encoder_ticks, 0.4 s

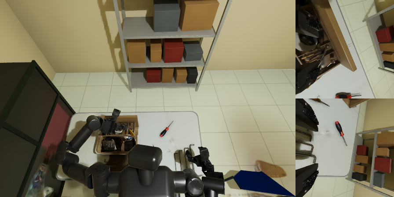R joints 57 -8 -47 -161 -29 48 30, 267 -335 189, 79 20 -58, 25 -97 1, 82. L joints -50 62 -39 -113 114 69 43, 461 211 193, 44 -26 -86, -44 -90 5, 65. Camera -112 -24 1392, 57 2 -82, 0 -100 -2
2694,1952,1511,214,1722,2590,2385,82,1484,2748,1604,761,3350,2830,2536,65

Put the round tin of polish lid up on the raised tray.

2694,1952,1511,214,1722,2590,2385,82,1527,2799,1634,716,3297,2813,2465,76
